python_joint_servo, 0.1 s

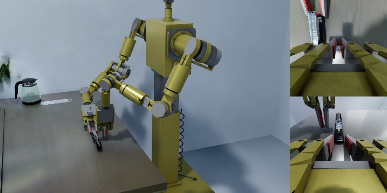R joints -66 91 -134 42 -79 48 -108, 477 34 17, 6 91 -40, 100 -6 0, 28. L joints -115 -92 139 -92 -31 95 38, 429 121 25, -3 -31 -95, -100 7 0, 11. Torso joints 233. Base. Camera 814 1782 872, -33 -88 -34, -94 35 0
right.servo_j([-1.160, 1.582, -2.341, 0.737, -1.380, 0.836, -1.887])
right.gripper.move(0.028)
left.servo_j([-2.004, -1.597, 2.432, -1.601, -0.534, 1.654, 0.671])
left.gripper.move(0.011)
torso.move(0.233)
base.move(0.000, 0.000, 0.000)

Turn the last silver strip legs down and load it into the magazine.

right.gripper.move(0.017)
left.servo_j([-2.004, -1.597, 2.432, -1.596, -0.533, 1.650, 0.671])
left.gripper.move(0.005)
